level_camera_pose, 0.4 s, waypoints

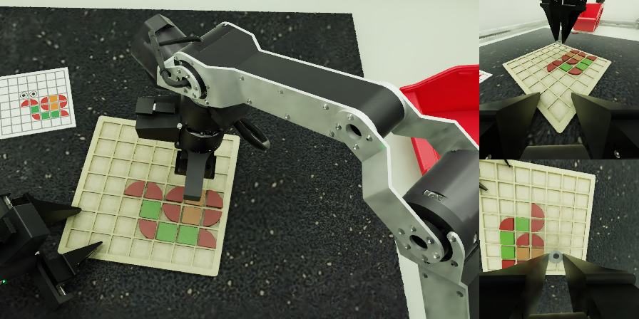R 1 643 316, -6 100 5, 8 -5 100, 24. L -143 676 223, 64 58 51, 60 5 -80, 53. Camera 691, 9 89 44, 100 -10 0
R500661329494600505508495600024 L464669306564558551560505420053

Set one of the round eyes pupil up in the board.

R490664329493600506510495599016 L462675302559566547562501421052
